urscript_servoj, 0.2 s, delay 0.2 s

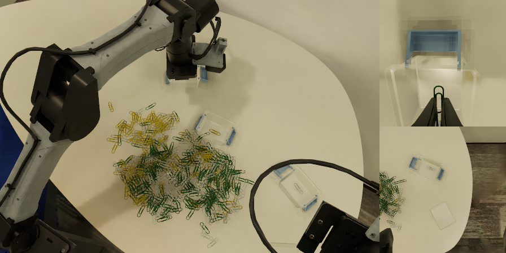R joints -12 77 97 -84 -5 -12, 275 -274 309, 45 0 -90, 2 -100 1, 98. L joints -10 143 129 -69 0 48, 503 140 43, 11 -2 -99, -84 -53 -8, 7. Camera 131 -103 799, 32 19 -93, 52 -85 0
servoj([-0.2083, 1.3500, 1.6980, -1.4647, -0.0869, -0.2121]) # right
rq_move(0) # right
servoj([-0.1742, 2.5038, 2.2551, -1.2116, 0.0007, 0.8336]) # left
rq_move(237) # left

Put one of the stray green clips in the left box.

servoj([-0.1719, 2.5739, 2.3124, -1.2174, -0.0065, 0.8182]) # left
rq_move(215) # left
